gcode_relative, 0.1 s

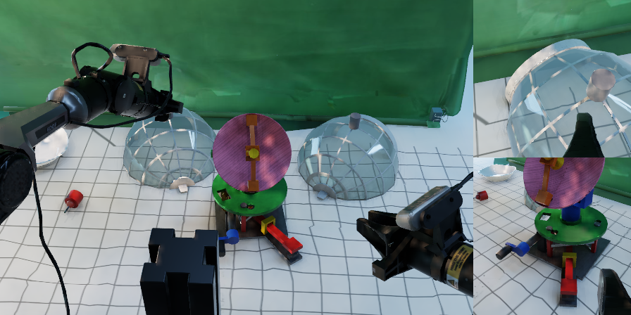R 285 -194 175, 72 65 -26, 67 -74 0, 17. L 569 163 164, 75 -14 -64, -18 -98 0, 41. Camera -228 -36 718, 76 5 -64, 6 -100 0

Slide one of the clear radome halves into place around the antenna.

T1 G91 G1 X0.0 Y0.0 Z0.0 A0.0 B0.0 C0.0 S16.9
T2 G91 G1 X2.7 Y-1.0 Z-3.0 A0.0 B0.0 C0.0 S42.0
